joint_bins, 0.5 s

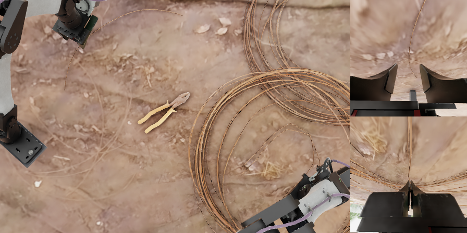R joints -20 140 99 -55 -9 -15, 370 -423 261, -5 17 -98, -9 -98 -17, 0. L joints 16 123 72 -30 1 5, 351 411 264, 14 3 -99, 19 -98 0, 60. Camera 68 -258 1570, 22 19 -96, 65 -76 0

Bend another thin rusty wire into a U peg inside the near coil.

126 139 133 134 128 126 0 128 128 128 128 128 128 177
